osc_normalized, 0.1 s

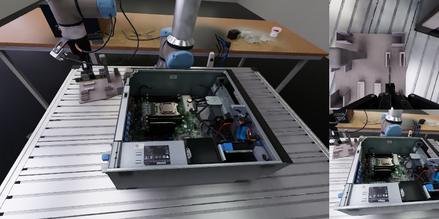R 177 -373 107, 0 0 -100, 96 28 0, 3. Camera 732 -108 506, -65 10 -75, 7 100 7

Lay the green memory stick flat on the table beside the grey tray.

[0.000, 0.001, -0.002, 0.000, 0.000, 0.000, 1.00]
